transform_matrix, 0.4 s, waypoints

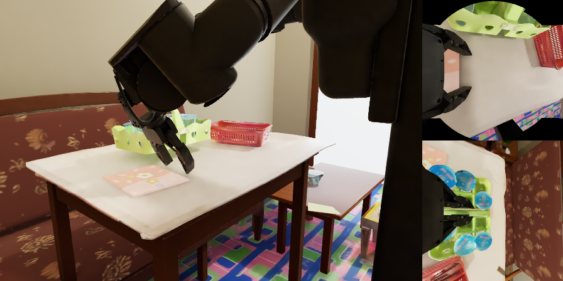R 538 96 138, 47 -1 -88, -3 -100 0, 17. L 335 209 8, -7 -45 -89, -99 15 1, 93. Camera -240 762 272, 63 -74 -23, -77 -64 -1
right matrix: 0.883 -0.032 0.468 0.538 -0.029 -0.999 -0.015 0.096 0.469 0.000 -0.883 0.138; gripper: 0.017
left matrix: -0.128 -0.989 -0.072 0.335 -0.880 0.147 -0.453 0.209 0.458 0.006 -0.889 0.008; gripper: 0.093

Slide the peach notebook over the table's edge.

right matrix: 0.883 -0.032 0.468 0.538 -0.028 -1.000 -0.014 0.095 0.469 -0.001 -0.883 0.138; gripper: 0.000
left matrix: -0.130 -0.989 -0.070 0.335 -0.876 0.147 -0.459 0.211 0.464 0.001 -0.886 0.004
